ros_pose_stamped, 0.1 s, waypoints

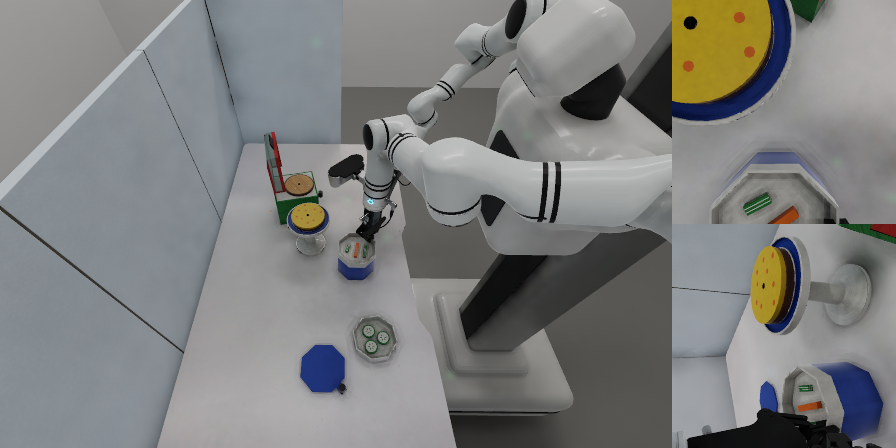R 274 -107 115, 44 76 -47, -23 -41 -88, 0. L 288 -55 81, 0 0 -100, -72 -70 0, 3. Camera 375 431 730, 0 -64 -77, -100 -1 0
right_pose: {position: {x: 0.2741, y: -0.1073, z: 0.1155}, orientation: {x: -0.829, y: 0.219, z: -0.135, w: 0.496}}
right_gripper: {position: 0.0000}
left_pose: {position: {x: 0.2881, y: -0.0552, z: 0.0811}, orientation: {x: 0.921, y: -0.389, z: 0.000, w: 0.001}}
left_gripper: {position: 0.0030}

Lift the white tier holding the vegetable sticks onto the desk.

right_pose: {position: {x: 0.2740, y: -0.1070, z: 0.1155}, orientation: {x: -0.829, y: 0.218, z: -0.135, w: 0.496}}
left_pose: {position: {x: 0.2897, y: -0.0523, z: 0.0929}, orientation: {x: 0.923, y: -0.384, z: -0.004, w: -0.001}}
left_gripper: {position: 0.0000}
